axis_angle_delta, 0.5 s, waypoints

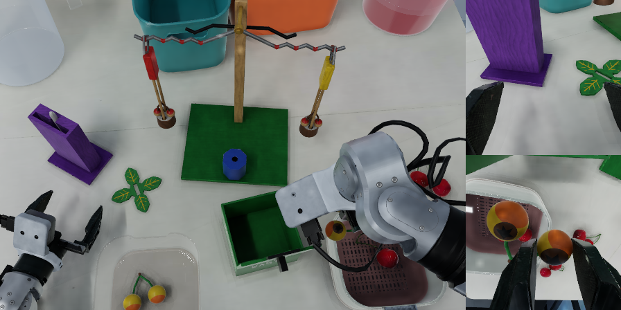R 261 -196 159, 12 -10 -99, 97 23 10, 27. L 332 204 56, 91 -33 -23, -36 -93 -9, 82. Camera 80 -32 682, 45 -4 -89, -9 -100 0

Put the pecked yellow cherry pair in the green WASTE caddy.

right position: 0.9 6.4 -0.9; rotation: -0.26 -0.28 -0.92 10.1; gripper: 2.5
left position: 0.0 0.0 0.0
